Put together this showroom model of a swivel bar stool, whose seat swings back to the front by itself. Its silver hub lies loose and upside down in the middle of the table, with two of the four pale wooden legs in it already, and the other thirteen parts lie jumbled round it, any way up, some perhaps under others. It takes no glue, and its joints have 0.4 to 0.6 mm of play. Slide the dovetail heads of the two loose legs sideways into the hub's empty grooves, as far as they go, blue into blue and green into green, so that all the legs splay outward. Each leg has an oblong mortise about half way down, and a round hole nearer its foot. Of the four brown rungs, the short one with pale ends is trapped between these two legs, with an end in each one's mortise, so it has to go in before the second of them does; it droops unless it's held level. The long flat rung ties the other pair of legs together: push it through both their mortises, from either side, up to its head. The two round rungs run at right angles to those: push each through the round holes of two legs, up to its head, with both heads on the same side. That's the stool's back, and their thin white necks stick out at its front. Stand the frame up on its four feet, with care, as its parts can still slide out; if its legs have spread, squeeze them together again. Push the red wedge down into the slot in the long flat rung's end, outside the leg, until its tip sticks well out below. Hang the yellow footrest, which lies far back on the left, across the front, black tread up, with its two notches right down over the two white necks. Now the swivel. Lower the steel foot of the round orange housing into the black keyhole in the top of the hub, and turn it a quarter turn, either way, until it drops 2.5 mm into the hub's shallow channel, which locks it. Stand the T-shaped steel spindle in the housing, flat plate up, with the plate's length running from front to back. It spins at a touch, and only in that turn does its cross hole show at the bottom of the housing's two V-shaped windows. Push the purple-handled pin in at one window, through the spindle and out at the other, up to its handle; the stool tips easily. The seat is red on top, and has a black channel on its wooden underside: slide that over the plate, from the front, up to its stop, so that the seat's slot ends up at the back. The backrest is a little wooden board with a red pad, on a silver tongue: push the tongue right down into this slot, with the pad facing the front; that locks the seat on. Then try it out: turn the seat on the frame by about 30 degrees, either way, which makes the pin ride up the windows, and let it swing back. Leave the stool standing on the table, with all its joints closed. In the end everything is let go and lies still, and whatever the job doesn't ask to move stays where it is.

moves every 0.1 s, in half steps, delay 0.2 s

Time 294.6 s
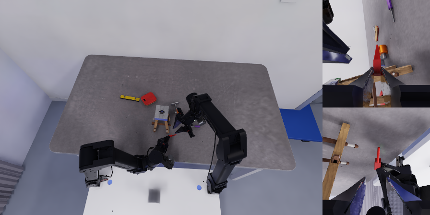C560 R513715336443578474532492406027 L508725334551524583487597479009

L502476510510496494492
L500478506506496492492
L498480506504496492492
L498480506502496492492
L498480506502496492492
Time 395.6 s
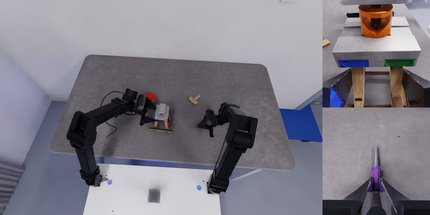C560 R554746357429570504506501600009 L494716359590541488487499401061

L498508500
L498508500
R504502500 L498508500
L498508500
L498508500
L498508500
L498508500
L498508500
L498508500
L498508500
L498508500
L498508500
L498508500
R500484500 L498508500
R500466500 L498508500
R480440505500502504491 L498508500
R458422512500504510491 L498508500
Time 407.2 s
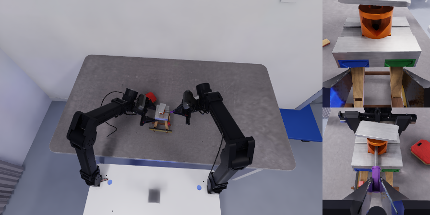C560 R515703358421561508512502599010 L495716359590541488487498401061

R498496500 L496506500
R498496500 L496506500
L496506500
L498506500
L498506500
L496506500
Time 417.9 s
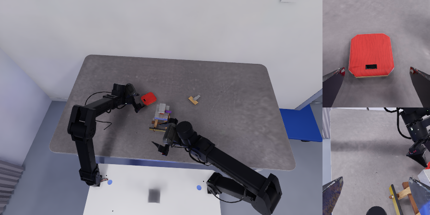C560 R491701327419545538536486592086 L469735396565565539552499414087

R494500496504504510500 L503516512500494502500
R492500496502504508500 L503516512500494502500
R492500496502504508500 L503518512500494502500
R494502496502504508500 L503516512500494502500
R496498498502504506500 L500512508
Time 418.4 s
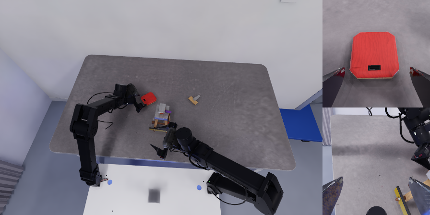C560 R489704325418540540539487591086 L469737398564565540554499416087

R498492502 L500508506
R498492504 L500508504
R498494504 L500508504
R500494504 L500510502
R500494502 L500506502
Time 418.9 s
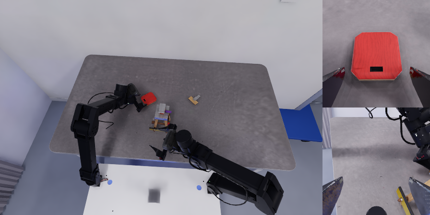C560 R489704325418539541540488591086 L470737399563566541555499417087

R500496502
hold
hold
hold
hold
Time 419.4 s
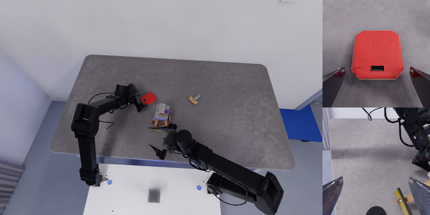C560 R489704325417538542540487591086 L470738399562566542556499417087

L508510506
L515518511
L517520511
L514514509498500500500
L510508508
L508508506
L508510506
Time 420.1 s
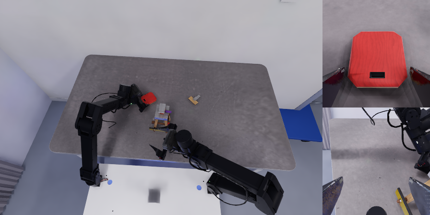C560 R489704325417538542540487591086 L473742401562566541556499417087

L508510506
L508508506
L506506504
L502504502500500498460
L500500502500500498460
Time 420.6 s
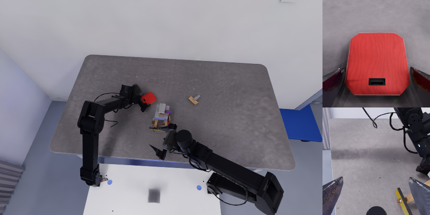C560 R489704325417538542540487591086 L475744402562567541556499417087

L500500500500502500460
L500500500500502500460
L500500500500500500460
hold
hold
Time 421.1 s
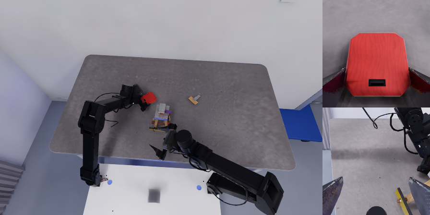C560 R489704325417538542540487591086 L475744403562567541556499417078

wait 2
R500504508502500496500 L498474494500504502490
R499510518504502492500 L496446490500506502490
R503514520503504486500 L491434468500518508490
R507514520503506484500 L488434453503528512490
R507512514501504488500 L490460454501524512490
R507514516501504488500 L490468448501524512490
R507516518501504486500 L485464441501528512490
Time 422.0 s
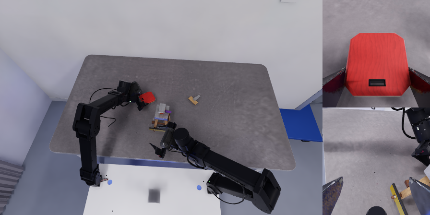C560 R489707329422544545542483589086 L472734396562571533546501411078

R507514516499502488500 L490464448500526508490
R497514512500500492500 L487466445500526506490
R486512511 L485464435498528508490
R486508511 L487462439500526506490
R490498506 L489464436498528504490
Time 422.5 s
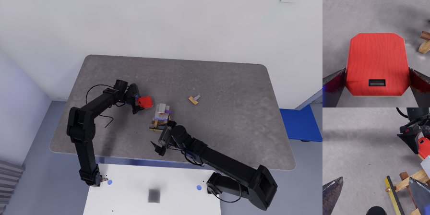C560 R490711332427550546542480589086 L469728385561576522530503405078

R494494502 L487464431498530502490
R496494502 L489462430498528502490
R498496500 L491462428500528500490
R498496500 L492462422498530498490
R498496500 L495464426498530496490
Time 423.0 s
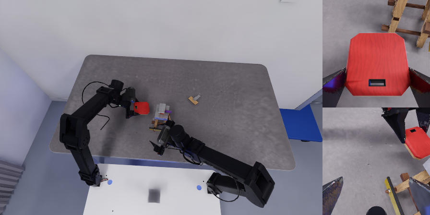C560 R489712333427550546542480588086 L465720372561578509510504401078

R498496500 L499464424498530494490
R498496500 L502466420500532492490
L505468428500528492490
L515474427501530488490
L522478421503534482490
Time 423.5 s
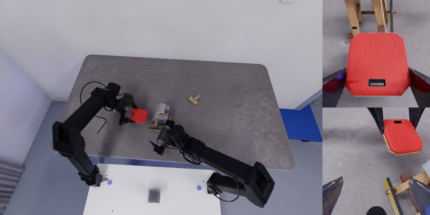C560 R489712333427550546542479588086 L464712355564577494486504401078

L541492430503532478490
L550502450505526476490
L547506466505520478490
L537502474505516482490
L531502479503512484490
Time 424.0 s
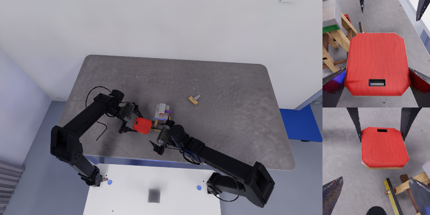C560 R489712333427550546542479588086 L471713343570569483467510406078

L525502479501510486490
L519500481501508488490
L517498483500506490490
L517498485500506492490
L515496485500506492490
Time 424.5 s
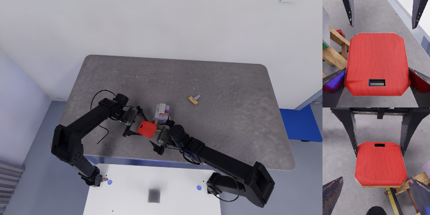C560 R489712333427550546542479588086 L476716340575563480461517409078

L515498483500506492490
L513498483498506492490
L509496488498504494490
L504494490496502496490
L502494492
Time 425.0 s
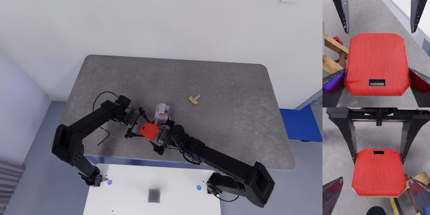C560 R489712333427550546542479588086 L479717339576561479459520411078

L502494490
L502494490
L502494490
L502494492
L502496494
L500496498
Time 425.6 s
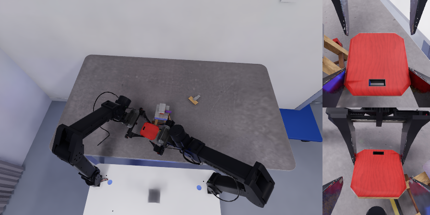C560 R489712333427550546542479588086 L479716338577560477459519411078

hold
hold
hold
hold
hold
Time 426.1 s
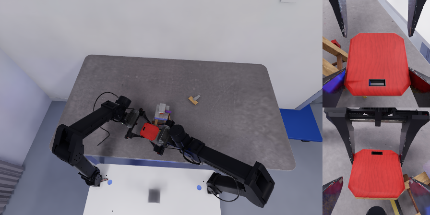C560 R489712333427550546542479589086 L479716337577560477459518411078

R494508504500502498500
R490514508
R491514512
R493508512
R491506512
R491506512
R491506512
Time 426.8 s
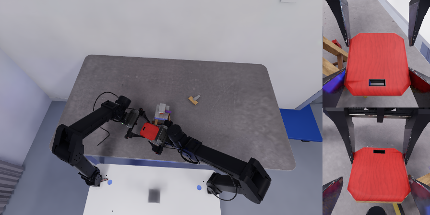C560 R486715334427551546541479589086 L479716337577559477459518411078

R490504510
R494502506500502500460
R498498504500502500460
R498500500498500500460
R498500500498500502460
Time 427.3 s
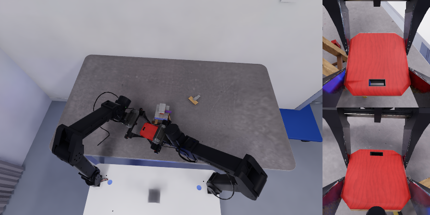C560 R485716336428551547542479588078 L479716337577559476458518411078

R498500500498500502460
hold
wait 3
L502502500502500500514
L502502500502500500511
L502500500502500500509
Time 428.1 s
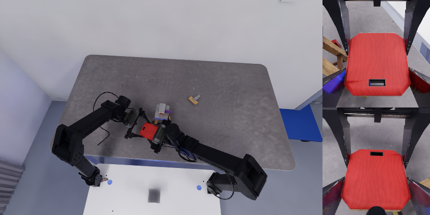C560 R485716336428551546542479588078 L479716337577559477459518411078

L496504496
L496504496
L496504496
L496504498
hold
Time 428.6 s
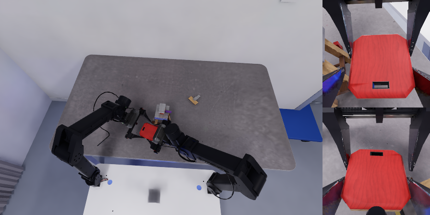C560 R485716336427551546542481589078 L480716338577559477458521411087

hold
hold
hold
R508492496498506500490 L494496502
R512484489494508500490 L488492505
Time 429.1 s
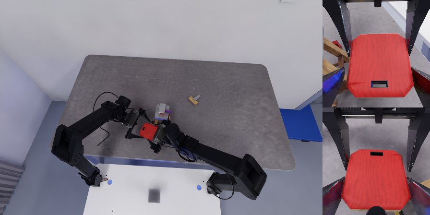C560 R485716336427551546542480589078 L480716338577559477459520411087

R513492487484520497490 L482486507
R514502489476528495490 L480482507
R518506491472534493490 L476478505
R522504493472536493490 L472474505500502498500
R524500491476538493490 L470466497498498496500
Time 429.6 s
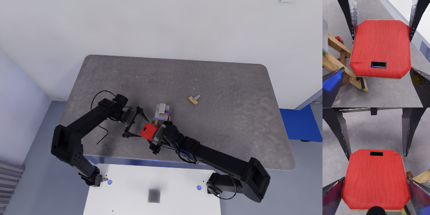C560 R487713333435558550554488583078 L475713339577560478460518410087

R526500489478540493490 L467460489496496494500
R530494489482542493490 L475456489494492490500
R534492490484544493490 L486458491489490488500
R538488490488546493490 L500466502489488486500
R542484488492546492490 L509474514487486487500
